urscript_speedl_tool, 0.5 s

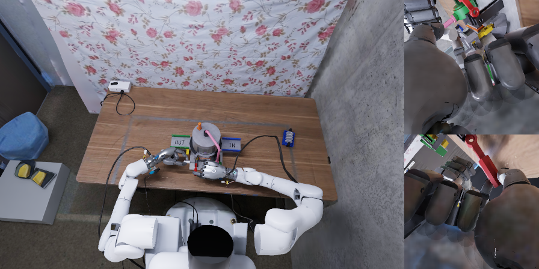R -8 1190 458, -65 67 37, 66 73 -18, 12, tips -54 -152 226, -53 -173 228, -21 -142 134, -1 -145 130, 17 -145 120. L -55 1141 506, 83 37 -41, 30 33 90, 11, tips -72 156 213, -72 178 214, -35 150 115, -15 151 116, 7 157 113. Camera 1264, 2 86 51, 100 -2 0

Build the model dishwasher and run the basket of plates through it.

speedl(in_tool([-0.014, -0.003, -0.006, -0.08, 0.02, -0.02]), a=5) # right
rq_move(255) # right
set_thumb([0.000, 0.000, 0.000]) # right
set_index([0.000, 0.000, 0.000]) # right
set_middle([0.000, 0.000, 0.000]) # right
set_ring([0.000, 0.000, 0.000]) # right
set_little([0.000, 0.000, 0.000]) # right
speedl(in_tool([0.000, 0.000, 0.000, 0.00, 0.00, 0.00]), a=5) # left
rq_move(255) # left
set_thumb([0.000, 0.000, 0.000]) # left
set_index([0.000, 0.000, 0.000]) # left
set_middle([0.000, 0.000, 0.000]) # left
set_ring([0.000, 0.000, 0.000]) # left
set_little([0.000, 0.000, 0.000]) # left
